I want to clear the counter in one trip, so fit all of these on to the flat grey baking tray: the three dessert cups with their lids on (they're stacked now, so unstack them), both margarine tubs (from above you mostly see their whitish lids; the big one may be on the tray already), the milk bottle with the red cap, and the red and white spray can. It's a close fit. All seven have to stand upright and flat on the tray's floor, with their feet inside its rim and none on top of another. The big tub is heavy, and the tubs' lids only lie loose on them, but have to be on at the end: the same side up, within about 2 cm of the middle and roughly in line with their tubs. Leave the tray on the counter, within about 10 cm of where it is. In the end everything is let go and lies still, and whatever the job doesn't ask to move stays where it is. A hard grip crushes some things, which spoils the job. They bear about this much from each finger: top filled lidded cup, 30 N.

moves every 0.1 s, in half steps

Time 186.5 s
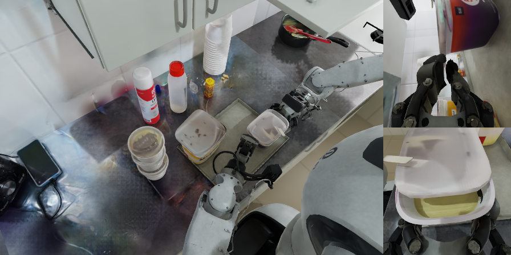C559 R568695367426537444439500580086e674622384 L550682353548510587493599492000e493656226

L519502515
L517502515
L510500510
L504500504
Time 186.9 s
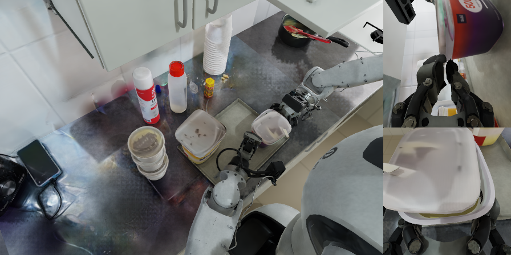C559 R568695367426537444439500580086e674622384 L552682356548510587493599492000e494657228

hold
hold
R482492515 L492500490500492502500
R467482531 L481500479500482502500
R452482552 L489500478500478500500
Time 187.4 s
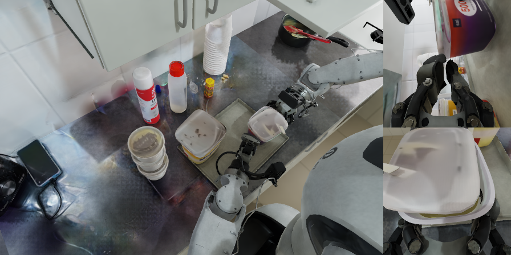C559 R564694371427538444439501579086e670622386 L550682354540510591492599492000e495657225

R444488560 L498500488500478498500
R442492564 L508500500500478498500
R442494564 L512500508500478498500
R444498564 L521498515500478496500
